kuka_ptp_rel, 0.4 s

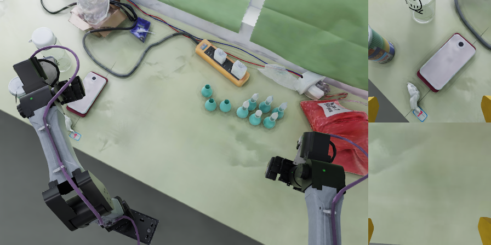R joints 9 85 73 -69 1 9, 282 -190 148, 16 0 -99, 0 -100 0, 92. L joints 49 89 81 -48 5 9, 272 523 200, 43 36 -83, 63 -78 -2, 92. Camera 36 39 1049, 31 12 -94, 36 -93 0

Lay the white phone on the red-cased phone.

R: GRIP(92.7)
L: PTP_REL {A1 -0.03, A2 0.02, A3 0.10, A4 0.01, A5 -0.03, A6 -0.33}
L: GRIP(92.8)
